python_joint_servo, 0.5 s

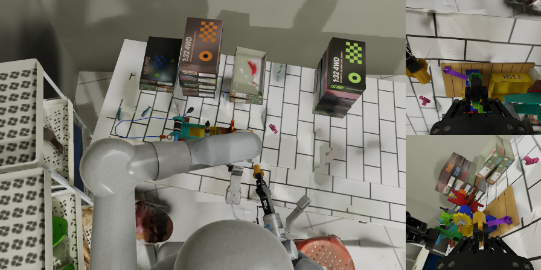R joints -23 45 -38 -116 83 -39 -1, 377 -155 108, 97 22 -4, 8 -50 -86, 5. L joints -113 -2 118 -83 -12 -18 -65, 404 -52 167, 14 1 -99, 7 100 2, 16. Camera 68 54 1236, 38 -1 -93, 2 -100 2
right.servo_j([-0.403, 0.781, -0.668, -2.020, 1.453, -0.686, -0.021])
right.gripper.move(0.005)
left.servo_j([-1.968, -0.027, 2.065, -1.457, -0.207, -0.306, -1.135])
left.gripper.move(0.016)

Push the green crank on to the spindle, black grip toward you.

right.gripper.move(0.000)
left.servo_j([-1.945, -0.051, 2.073, -1.373, -0.205, -0.359, -1.140])
left.gripper.move(0.000)
